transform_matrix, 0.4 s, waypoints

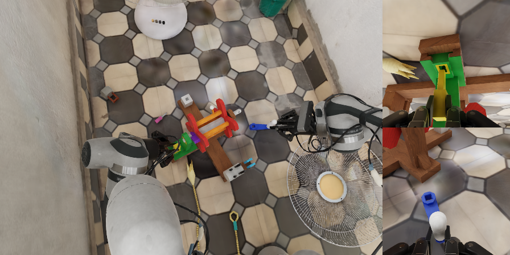R 520 -368 65, 35 61 -71, 87 -50 0, 19. L 496 67 113, 7 -69 -72, 99 10 0, 20. Camera 308 115 1003, 27 -14 -95, -21 -97 8
right matrix: 0.352 0.867 0.353 0.520 0.618 -0.499 0.608 -0.368 0.703 0.004 -0.711 0.065; gripper: 0.019
left matrix: -0.074 0.995 0.071 0.496 0.714 0.103 -0.692 0.067 -0.696 -0.001 -0.718 0.113; gripper: 0.020

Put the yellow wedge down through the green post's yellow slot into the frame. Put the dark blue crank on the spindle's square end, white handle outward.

right gripper: 0.000
left matrix: -0.075 0.995 0.072 0.497 0.716 0.104 -0.690 0.068 -0.694 0.000 -0.720 0.102; gripper: 0.000
